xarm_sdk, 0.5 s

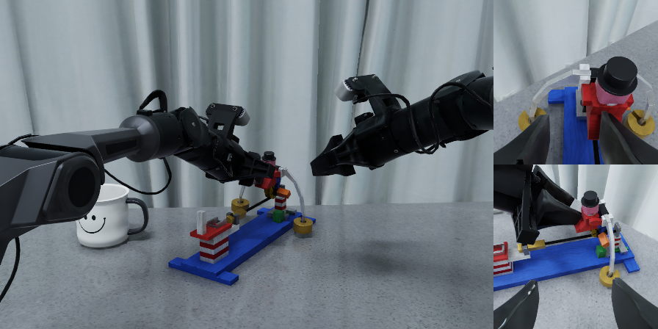R 460 -117 168, 66 58 -48, 67 -75 1, 52. L 579 1 113, 72 -49 -50, -57 -82 -1, 37. Camera -287 31 369, 96 -3 -27, -3 -100 0
right.set_servo_cartesian([459.5, -116.6, 167.6, 178.8, -61.2, 42.9])
right.set_gripper_position(445)
left.set_servo_cartesian([578.8, 0.6, 113.0, -179.0, -60.3, -35.3])
left.set_gripper_position(312)

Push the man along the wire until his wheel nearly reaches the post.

right.set_servo_cartesian([459.6, -116.7, 167.7, 178.7, -61.2, 42.9])
right.set_gripper_position(449)
left.set_servo_cartesian([588.3, -4.8, 111.5, -179.0, -60.3, -35.2])
left.set_gripper_position(321)
